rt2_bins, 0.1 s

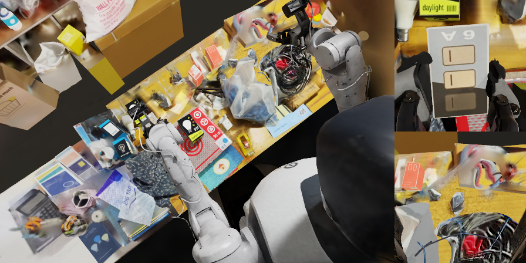R 564 -254 327, 81 11 -57, 14 -99 2, 120. L 469 303 130, 50 12 -86, 24 -97 0, 52. Camera 175 226 1129, 20 -7 -98, -39 -92 -1

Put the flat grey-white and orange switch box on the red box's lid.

0 128 128 128 128 128 128 0 116 123 128 128 128 126 191
